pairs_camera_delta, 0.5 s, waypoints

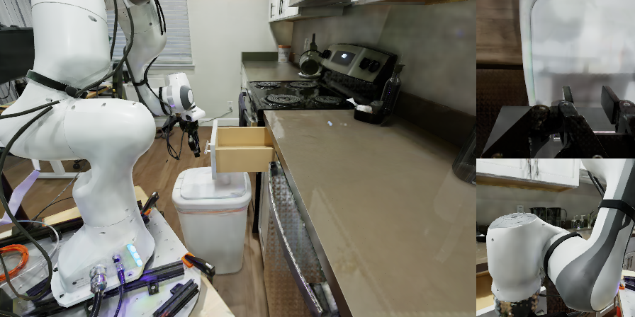R -184 -26 1042, 15 86 49, -6 -48 87, 36. Camera 350, 0 -87 -49

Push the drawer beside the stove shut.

position x=+5 y=-2 z=+14 rotation rx=+0.0 ry=+1.3 rz=-0.5 grip=+1
